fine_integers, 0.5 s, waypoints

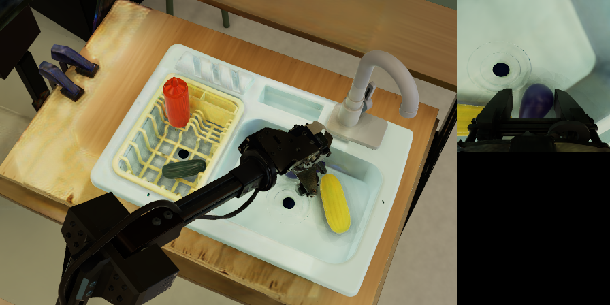R 417 -144 55, 26 5 -96, 57 80 20, 47. Camera 44 -220 830, 41 20 -89, 43 -90 0
41686,-14417,5540,9084,27546,1936,4657

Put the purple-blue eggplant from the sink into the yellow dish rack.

41805,-14349,4865,9039,27631,2012,0
